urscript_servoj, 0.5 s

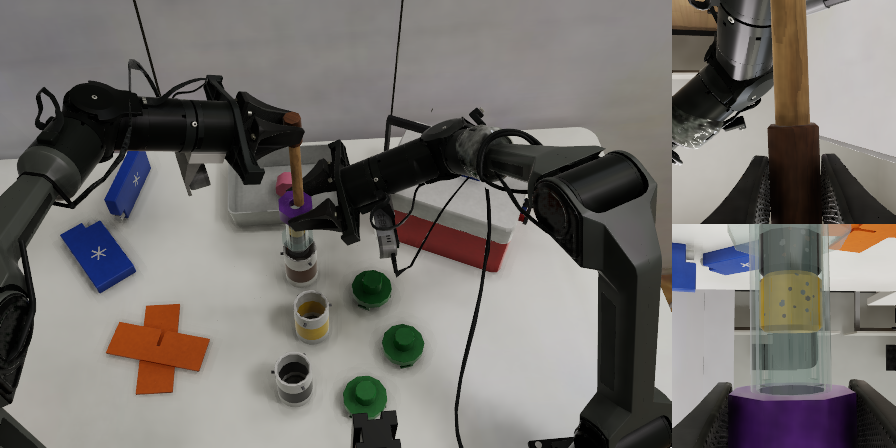R joints 21 119 -76 79 58 58, 360 26 172, 0 90 -44, -100 0 -1, 46. L joints -15 93 -75 -70 56 -90, 352 32 339, 25 -89 -38, 96 27 -1, 20. Camera -211 34 919, 58 -6 -81, -10 -99 0
servoj([0.3691, 2.0769, -1.3352, 1.3810, 1.0073, 1.0191]) # right
rq_move(138) # right
servoj([-0.2548, 1.6153, -1.3135, -1.2165, 0.9840, -1.5789]) # left
rq_move(205) # left

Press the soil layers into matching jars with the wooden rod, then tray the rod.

servoj([0.3694, 2.0901, -1.3194, 1.3912, 0.9890, 0.9951]) # right
rq_move(255) # right
servoj([-0.2507, 1.6255, -1.2721, -1.2476, 0.9437, -1.5148]) # left
rq_move(255) # left
